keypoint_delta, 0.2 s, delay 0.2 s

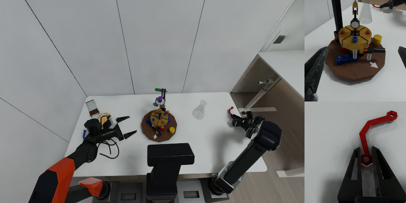R 558 810 494, -19 41 89, 98 6 18, 14. L -126 617 331, 87 16 47, 48 -1 -88, 91. Camera 831, -2 79 62, 100 2 0

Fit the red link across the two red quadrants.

R504488503517494507489490502 L500500500502500496498499504
